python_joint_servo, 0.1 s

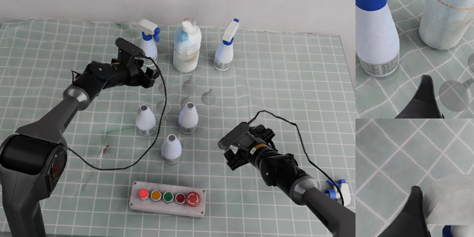R joints 16 83 -35 7 4 -34, 327 -179 77, 62 22 -75, 59 -76 27, 74. L joints -15 117 -88 -62 26 69, 521 77 121, 60 -53 -60, -59 -80 12, 55. Camera -2 3 861, 44 -2 -90, 2 -100 3
right.servo_j([0.277, 1.441, -0.605, 0.116, 0.064, -0.587])
right.gripper.move(0.074)
left.servo_j([-0.263, 2.049, -1.532, -1.076, 0.456, 1.200])
left.gripper.move(0.055)

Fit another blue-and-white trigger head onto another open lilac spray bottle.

right.servo_j([0.337, 1.425, -0.557, 0.011, -0.105, -0.384])
right.gripper.move(0.063)
left.servo_j([-0.315, 1.992, -1.526, -0.866, 0.529, 0.943])
left.gripper.move(0.054)
